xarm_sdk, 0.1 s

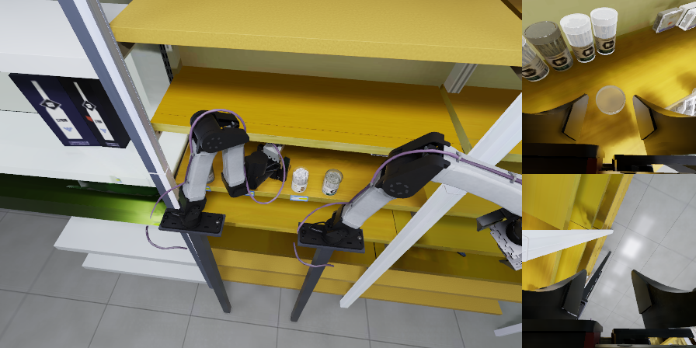R -51 -608 176, 34 -40 -85, -90 -42 -16, 78. L 270 -42 45, 86 -48 -18, -49 -87 0, 77. Camera -421 -54 841, 61 8 -79, 12 -99 0
right.set_servo_cartesian([-51.0, -608.1, 176.0, -169.5, -30.1, -70.4])
right.set_gripper_position(764)
left.set_servo_cartesian([269.8, -42.5, 44.9, 179.8, -79.9, -28.8])
left.set_gripper_position(752)

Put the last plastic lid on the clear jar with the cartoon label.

right.set_servo_cartesian([-50.7, -608.1, 176.3, -169.4, -30.2, -70.4])
right.set_gripper_position(763)
left.set_servo_cartesian([276.6, -46.9, 35.4, 183.1, -79.2, -31.8])
left.set_gripper_position(761)
